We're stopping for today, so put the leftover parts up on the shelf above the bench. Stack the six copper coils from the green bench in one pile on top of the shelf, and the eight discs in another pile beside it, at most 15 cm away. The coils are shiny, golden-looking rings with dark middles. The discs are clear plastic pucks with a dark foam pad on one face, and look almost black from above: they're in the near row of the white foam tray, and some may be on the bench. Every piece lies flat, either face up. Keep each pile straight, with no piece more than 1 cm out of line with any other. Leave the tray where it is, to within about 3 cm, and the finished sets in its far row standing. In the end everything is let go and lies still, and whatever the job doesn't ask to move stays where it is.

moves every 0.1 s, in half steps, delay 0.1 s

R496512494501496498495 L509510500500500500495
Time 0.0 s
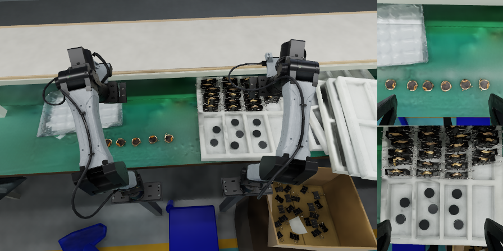C561 R567653370496589546600502505099 L430654364497589546600499508098

R491524487500492496495 L519520497501502503495
R480550471504472495492 L542542495505504502492
R471566458508452497492 L562556489510508502492
R460582447509428500492 L584580479513512501492
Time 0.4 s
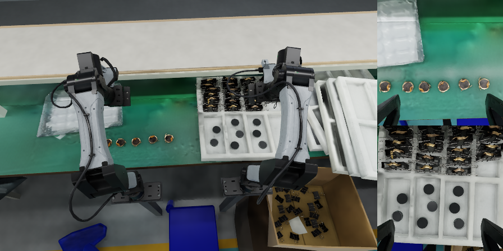C561 R566661367494590544599501511090 L435661364499589545600499504090

R455588449508410501492 L598598478513516499492
R453590454510398502492 L604612475513518499492
R451586458513392506492 L601616476514518498492
R454584462516390507492 L594620477514518498492
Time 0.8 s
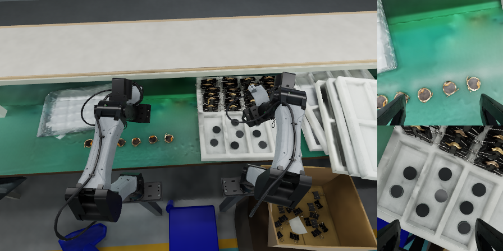C561 R561679357476591535587504549078 L453679361507585552599500488078

R454582466520388509492 L589624479514518498492
R459592470520390509492 L577628480512516497492
R463604470518392508492 L566632481511514496492
R471602476518408508492 L542616486507508499492
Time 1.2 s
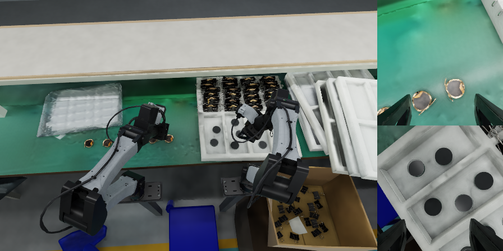C561 R555697350457589517549507587066 L470702359517580558596500472066

R477598483516424507492 L523606488502504501494
R482570492515450507492 L508574493
R487548494510472507492 L501550494
R489520500508486506494 L500520500
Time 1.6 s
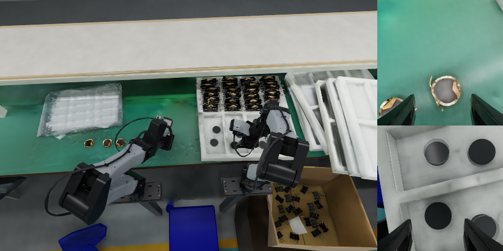C561 R553714347451587505515503599053 L474720356520579558595500468059

R488506501504492506500 L501506503
R489498504504496506500 L503498503
R491496505504496506500 L503496503
R491496505504498506500 L503496503
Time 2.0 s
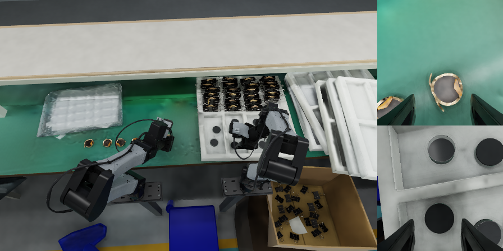C561 R552715346451587504513503599050 L474721356519579558595500468059

R491496505502498505500 L503496503
R493498506 L501496503
R494498504 L502498501
R497498503
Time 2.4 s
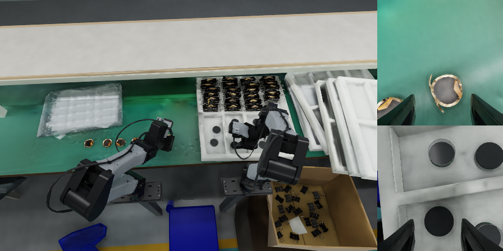C561 R552715347449586504512502599050 L474721356519578559595500469059

hold
hold
hold
R503508499 L505508504
R503518497 L509516509
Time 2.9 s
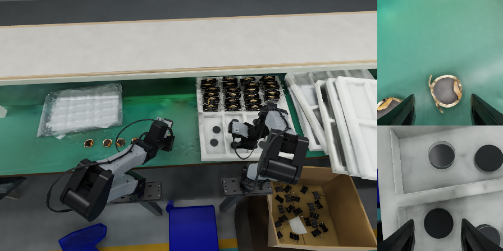C561 R551715347449586504512502599050 L474721357519578560595500469059

R503532493 L509530509
R500540489 L509538509
R500536489 L505538502
R500530489 L501534498
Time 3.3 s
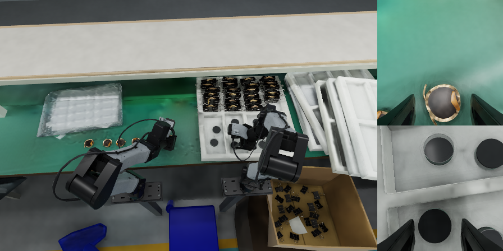C561 R551719348449586506511500599050 L476725359520577560595500469059

R502522490 L497524497
R502518490 L497516497
R502512495 L499508497500500500495
R502508496 L499504497500500500495
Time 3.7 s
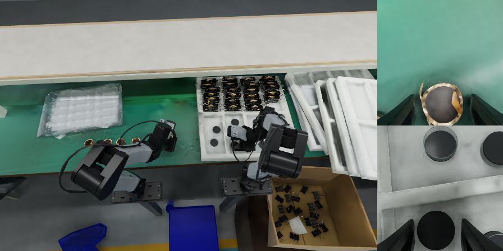C561 R551722347449586505511501599050 L476728359520578560595500469058

R502506496498502499495 L499504497497500501492
R502504496498502499495 L499504497497500501492
R502504495498502499492 L498504499497500501492
R502504495498502499492 L501504498497500501492
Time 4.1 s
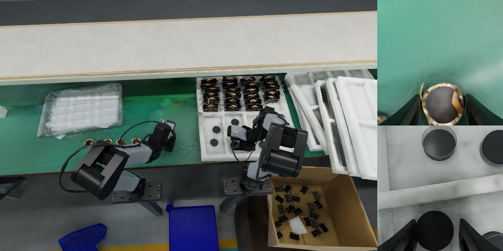C561 R551722348449586505511500599044 L476728359519577560595500469048

R502504495498502499492 L501504498497500501492
R502502495498502499492 L501502498498500499492
R502502496498502499492 L501502498498500499492
R501502498500500500492 L501502498498502499495
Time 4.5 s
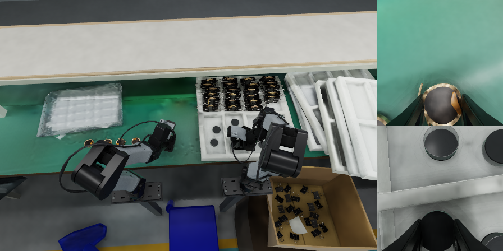C561 R551723347449586505511501599034 L476728359519577560595500469040

R501502498500500500495 L501502498498502499495
R501502498500500500495 L501502498498502499506
R501502498500500500506
hold
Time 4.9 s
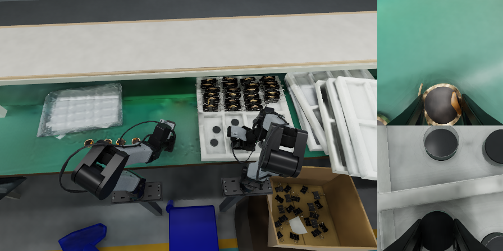C561 R551723347449586505511501599034 L476728359519577560595500469040

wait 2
R501486498 L501488498
R501472498 L501474498
R500430504501504498500 L504432502
R502392521505508498500 L505394509506500496500
R497358569513528495500 L516342542516500494500
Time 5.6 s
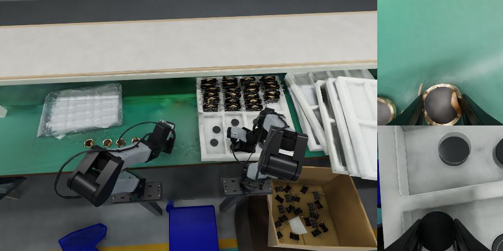C561 R550718343447585501511506599034 L474727354516584552595501469040

R486344599513546495500 L529302572525502489500
R469344618506566501500 L536298595525502489500
R458352626500582504500 L535308606522502490500
R453360632495596506500 L538324616517504492500
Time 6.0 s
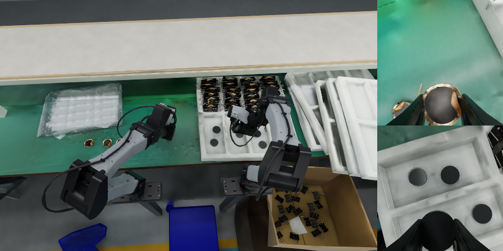C561 R548696358452586517530498595034 L478702363518582554595500468040

R456364636492606507500 L538336616513506495500
R461372638492610507500 L539340618515506496500
R465374640495612506500 L538340620515506496500
R468378644498604505500 L535348626515506496500
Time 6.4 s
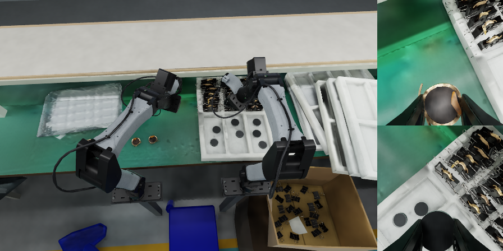C561 R539676379462586536567499574034 L485679381520582553594500465040

R471382643498598504500 L534356629516504494500
R479402629501580503500 L529384621515504496500
R483418615506564501500 L524406607515502496500
R491440584507542499500 L515432579512502497500
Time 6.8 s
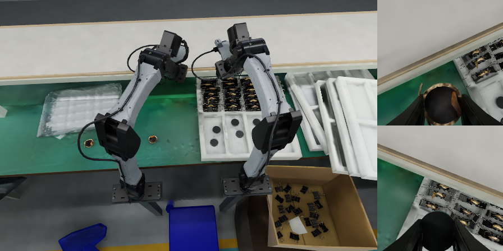C561 R532660401479587544591502541034 L491661400522582553593499463040

R491452559509526500500 L509446559513500495500
R495466531509514500500 L500458533512500497500
R495472515509508500500 L495464520512500497500
R497478507507504499500 L495468511512500499500
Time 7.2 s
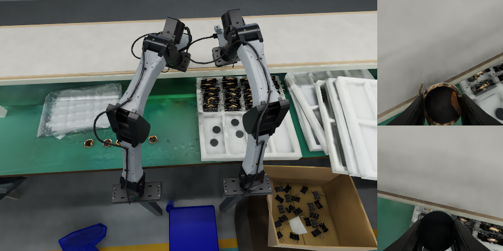C561 R531656410485587547596501529034 L493657408523581554593499462040

R495478506507504499500 L493470510512498499500
R495480506507504499500 L493470510512498499500
R495480506505502498500 L493470510511498496500
R496486505 L493470510510498498500
